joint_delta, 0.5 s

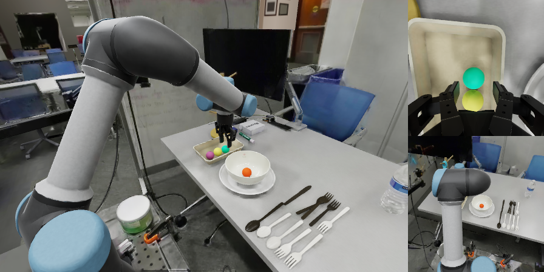R joints -162 -52 86 -124 -90 18, 610 339 66, 0 -1 -100, -1 -100 1, 50. Camera 94 -324 575, 45 75 -49, 84 -54 -5

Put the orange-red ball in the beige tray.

R398377626492500398501
